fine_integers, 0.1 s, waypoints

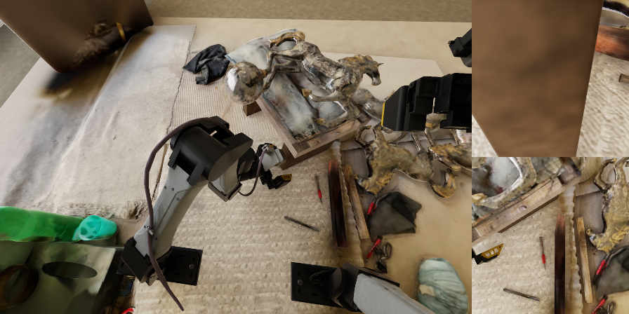R 274 -260 437, 44 1 -90, 1 -100 -1, 94. L 338 -97 75, 43 -85 -31, -89 -45 0, 94. Camera 61 1 696, 42 9 -90, 12 -99 -5
27351,-26029,43704,-30500,-109,-7150,9400,33819,-9669,7523,18158,-11251,13234,9400

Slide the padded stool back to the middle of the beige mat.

27359,-26031,43720,-30498,-108,-7161,9400,34684,-10172,7323,18294,-10721,13430,8600
